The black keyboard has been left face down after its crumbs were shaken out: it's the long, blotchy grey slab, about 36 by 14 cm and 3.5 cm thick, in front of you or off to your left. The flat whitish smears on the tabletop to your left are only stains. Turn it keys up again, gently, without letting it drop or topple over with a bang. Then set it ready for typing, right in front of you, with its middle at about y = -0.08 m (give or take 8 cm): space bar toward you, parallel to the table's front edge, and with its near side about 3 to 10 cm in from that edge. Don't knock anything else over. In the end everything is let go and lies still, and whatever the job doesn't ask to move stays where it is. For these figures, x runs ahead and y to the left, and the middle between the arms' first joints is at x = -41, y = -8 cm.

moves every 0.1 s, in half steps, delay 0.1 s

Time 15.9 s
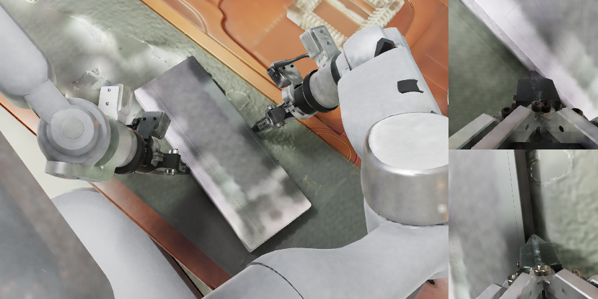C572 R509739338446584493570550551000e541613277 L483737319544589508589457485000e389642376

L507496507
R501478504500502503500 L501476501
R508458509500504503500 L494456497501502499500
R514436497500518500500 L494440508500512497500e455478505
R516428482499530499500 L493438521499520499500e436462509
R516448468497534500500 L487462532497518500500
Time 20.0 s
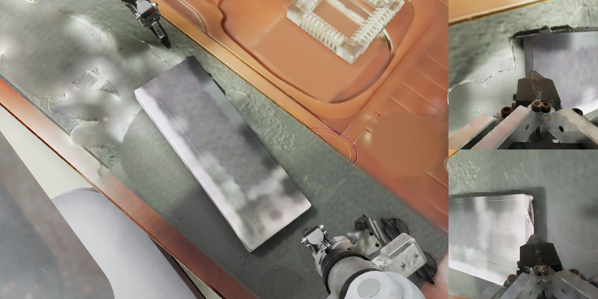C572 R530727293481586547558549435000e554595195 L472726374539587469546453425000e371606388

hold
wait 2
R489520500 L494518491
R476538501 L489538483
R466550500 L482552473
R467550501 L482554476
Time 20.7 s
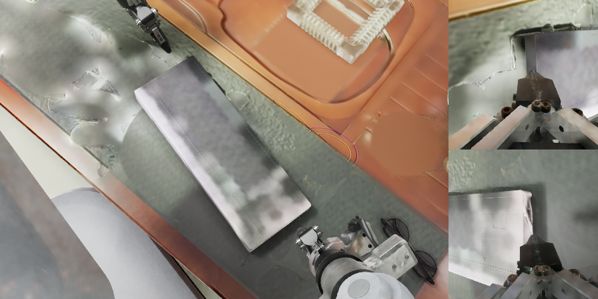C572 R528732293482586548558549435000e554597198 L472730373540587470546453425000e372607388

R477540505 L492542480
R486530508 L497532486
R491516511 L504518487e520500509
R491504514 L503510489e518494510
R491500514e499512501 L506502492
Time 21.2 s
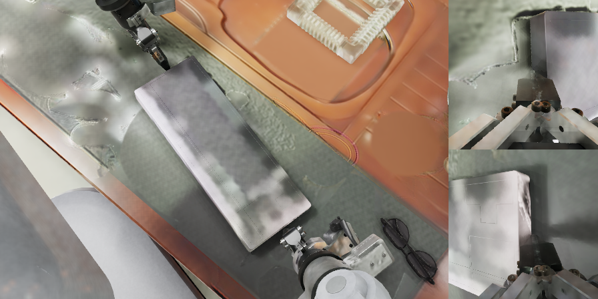C572 R523739294481586547558548434000e555602204 L471738368539587469546453425000e375610388

R490498515e499512501 L509500489
R486494517 L511494483
R481486524 L513490479
R479470527 L516472476
R474454531 L519456473
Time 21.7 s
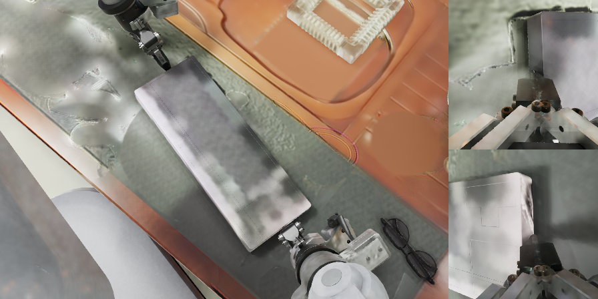C572 R523739295483588545558546433000e555603204 L472738368538588471547455424000e376609389

R477434531506498503500 L521438473496502496500
R481424529506498503500 L523428475494502494500e490466504
R484412530508498503500 L523418472493504493500e484462504
R484402532508496503500e486474452 L520412472494504494500
R484404530508496503500e485478453 L517414469494504494500
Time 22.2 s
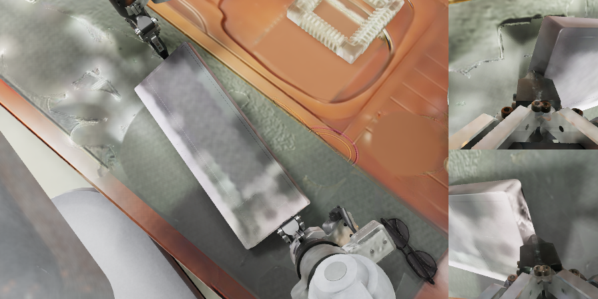C572 R522728295483588543558545432000e554598199 L472725368537589472548456424000e372603389

R487410532510498502500 L522418471494504494500
R483440528508498503500 L522446471494504494500
R480464528508498503500 L522470471494504494500
R477478525507498504500 L517482466493504496500
R477478525507496504500 L517482466493504496500
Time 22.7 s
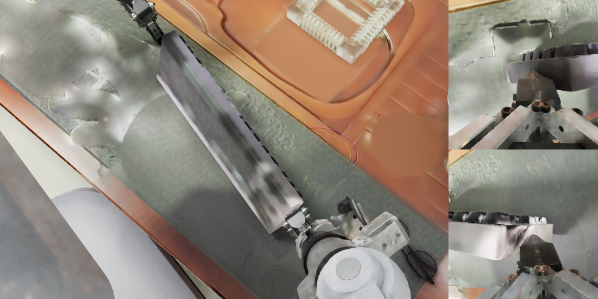C572 R523717296484588544558545432000e552594192 L472715368537589473548456424000e368599388

R479478524507496504500 L519482468494504494500
R480478525507496504500 L519482468494504494500
R480478525507498504500 L519482468493504493500
R481478527508498503500 L519484468492504494500
R481478527508496503500 L519484468493504496500
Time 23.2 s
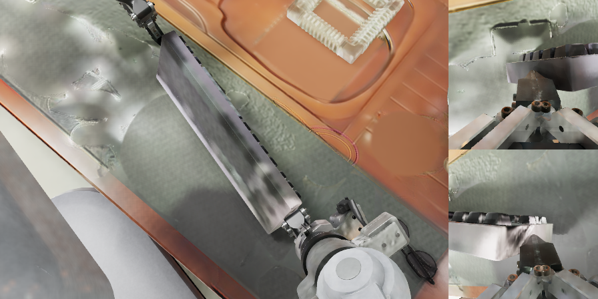C572 R523717295483588544558545432000e552594192 L472715368537589473548456424000e368598388

R477478525507496504500 L519484468493504496500
R477478525507496504500 L520484469494504494500
R480478525507498504500 L520484469494504494500
R480478525507498504500 L519484468493504496500
R480478525508496503500 L519484468493504496500
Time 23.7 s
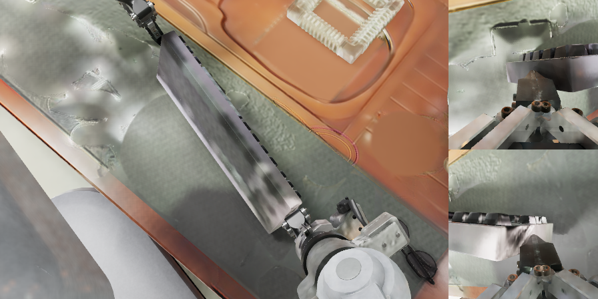C572 R523717295483588544558545432000e552594191 L472715368537589473548457424000e367598388

R481480527507496501500 L519484468493504493500
R486480528511494497500 L522484468499502487500
R490478532517492492500 L520484466503498483500
R494480534523488483500 L515486458509496475500
R494480534527486479500 L513488453513496470500
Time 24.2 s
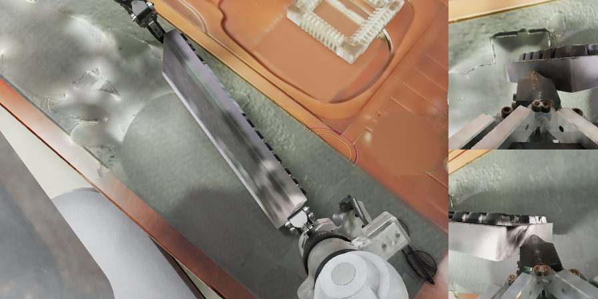C572 R526717298489587549563544436000e552594191 L474715370545587479547457423000e365598387

R494482531527486479500 L512488446513496470500
R494484531528486481500 L515486446516496470500
R493482535530484479500 L515486446517496469500
R494484534530484479500 L516486442516496470500
R493486532528484481500e493524496 L518486441516496470500
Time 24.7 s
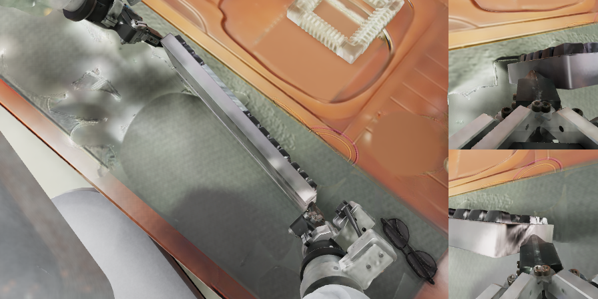C572 R533716302503575566579538452000e550596188 L474714369565576503545464418000e359598383

R493488532528484481500e496528499 L522486442517498469500
R493486532531486481500 L522488439517500472500
R488486534533484482500 L522490442519498473500
R478490532531482483500 L520492446519498473500
R474494531530482482500 L519496445519500473500
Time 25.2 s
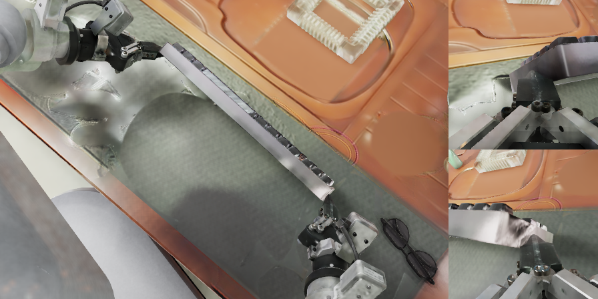C572 R540716305512557581590528467000e549602188 L475714366578557525546474415000e362606383

R452502514526486486500 L506506438514504478500e510572479
R435512496521488490500e484552501 L498514429512508480500e496570470
R417516481513488499500e478544483 L487514423504508487500
R415512474508492506500 L485510416497508491500
R418508474506492509500 L485506414492508494500
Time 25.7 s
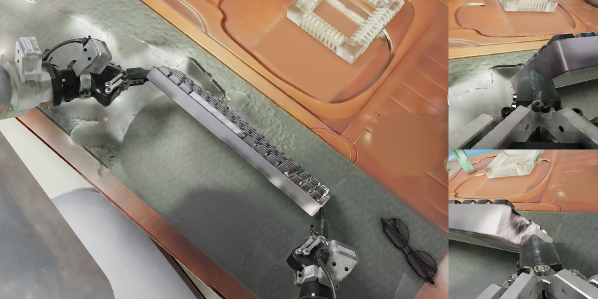C572 R536721300515544588594520474000e546611187 L469719358583544533545481413000e363620379

R420510472501492510500 L481512412489508497500e478528471
R421512474497492511500e478510471 L478520412486508503500e472522469
R423518472494492514500e475510466 L480522416484508504500
R430516479494494517500 L487520429482506504500
R435520482491494520500 L489522435480506505500
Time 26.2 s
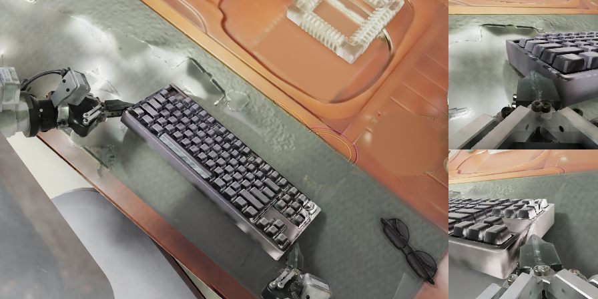C572 R526729287512551585593523472000e542612182 L459727345581552529546477414000e359624375

R442516492493494518500 L498516446482506504500e485506484
R451510498494494514500 L503510455483504503500e480506483
R455504505500494511500e490508490 L509504466490504498500
R460502508503494509500e487512490 L512502472493504496500
R465502510504494507500 L513500473494504494500
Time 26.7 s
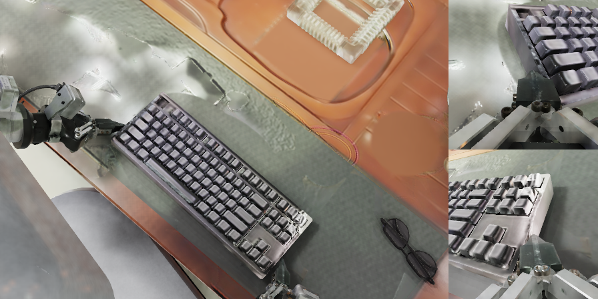C572 R521735281507559580591529470000e541612180 L453735339576560523547472417000e357624372

R469500511504494504500 L514496475497504494500e487512481
R470500512504494504500 L516496476497504494500e482512479
R472500514504496504500 L516496476497504494500
R470500515504496504500 L516496479497504494500
R472500514504496504500e490516496 L516496479497504494500
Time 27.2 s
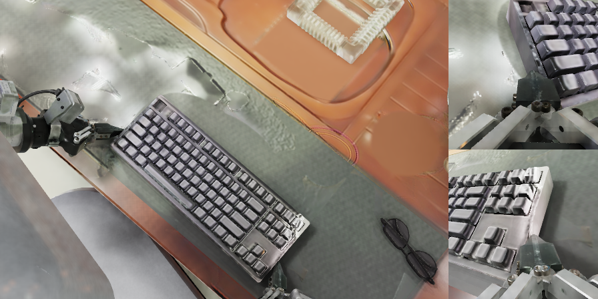C572 R520738280506559580591530471000e540614179 L453737338576560523547471417000e354626369

R472498514504496504500e487514493 L516496482497504494500
R474498511504496504500 L513494482497504494500e483508480
R480500508504494504500 L509496486497502494500e479504479
R486500503504494504500 L503496492497502494500
R497500494 L492496500
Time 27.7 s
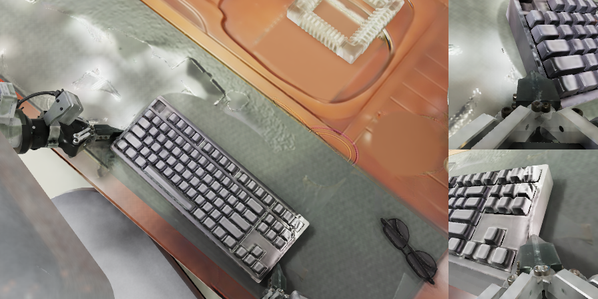C572 R520739280505558581591531472000e538615178 L452738337578559522546470416000e352626367

R506498486 L483496508
R510498485e489494483 L483498511e479482493
R524482482e488478473 L474484517e473468495
R531466478 L469466522
R524472485 L480474517
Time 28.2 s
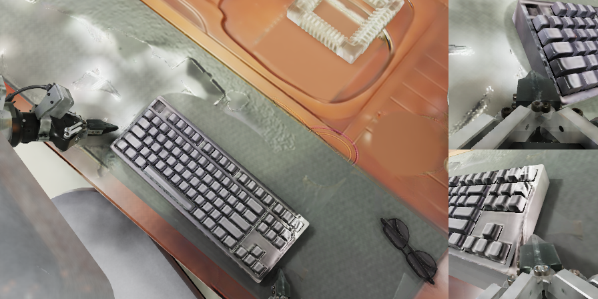C572 R522737276502558582591533474000e537613175 L449735340579558520545469416000e349622367

R511488497 L494490503
R501494507
R503496506
R501496504
R501496504
R501496504
R503498503
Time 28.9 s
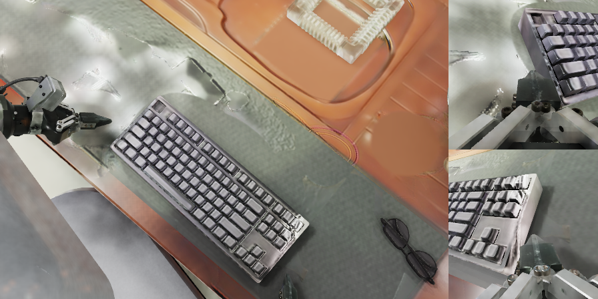C572 R524734275503558582591533474000e537610173 L447733341579558520545469416000e348618368

hold
hold
hold
R506484494499500499540 L496484504500500500540
R511468492499500499540 L491468508500500500540
R517444486500500500540 L484446513500500500540
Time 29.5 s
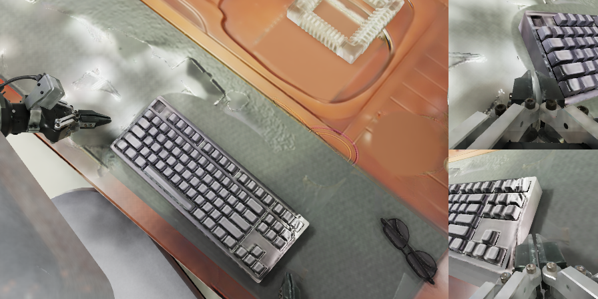C572 R525733275503558581591532474016e536607172 L446731342579558520545469416015e347616369

R519428485501500501540 L483430514500500500540
R520420486500502500540 L483422511500500500540
R517418489501500499539 L487420507500500500540e491420514
R511430494501500499525 L491436503499500501526
R511448494500500500512 L496450501497500500512
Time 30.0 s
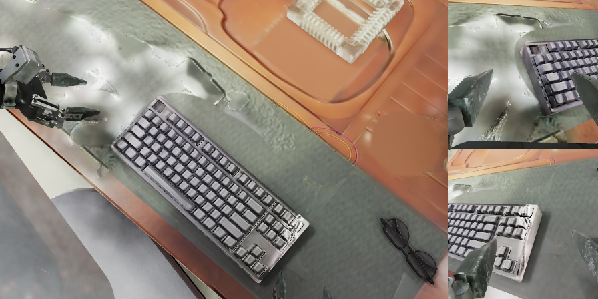C572 R529716271503558582591532473081e533593165 L442714345579558521545469416081e346600373

R503472500 L497474500
R503490500 L499492499
hold
hold
hold
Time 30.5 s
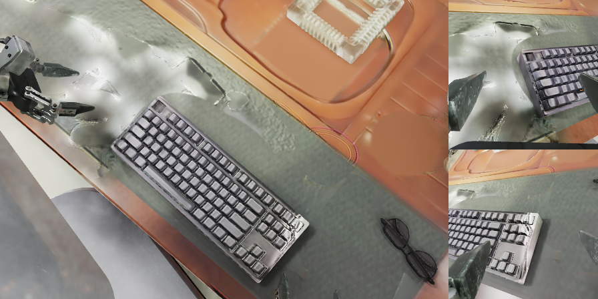C572 R530711271503558582591532473088e532587163 L442709346579558520545469416088e346594374

hold
hold
hold
hold
hold
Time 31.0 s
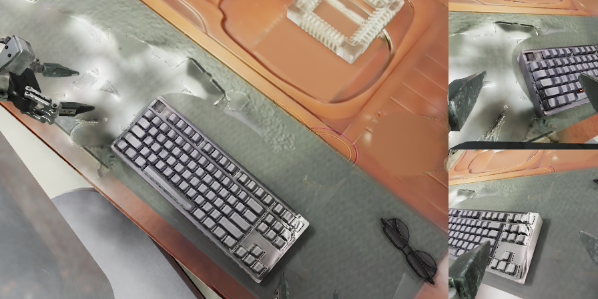C572 R530711271503558582591532474088e532587163 L441709346579558520545469416088e346594374

hold
hold
hold
hold
hold
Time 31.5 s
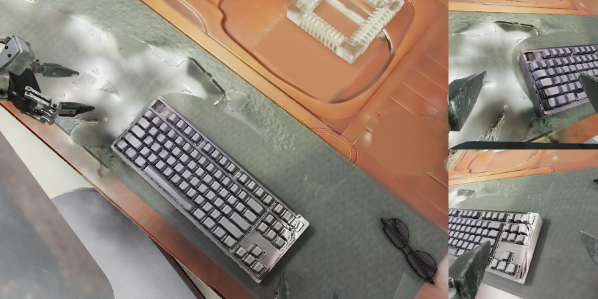C572 R530711271503558582591532474088e532587163 L441709346579558520545469416088e346594374

done
